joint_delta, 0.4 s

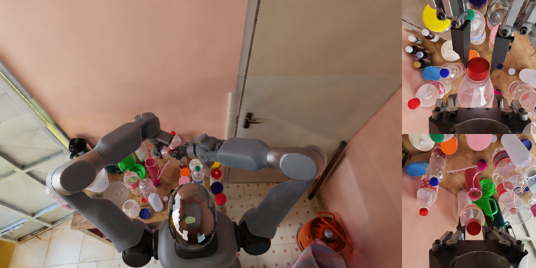R joints -83 -66 76 120 -27 19 -7, 419 90 416, 42 56 -71, -74 66 8, 28. L joints 89 63 -64 -101 -54 9 63, 456 137 349, 11 -7 -99, -87 48 -13, 58. Camera -157 -23 1407, 56 -3 -83, -9 -100 -2

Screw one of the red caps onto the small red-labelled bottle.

R495504503502689462440484 L500500499500500500500485
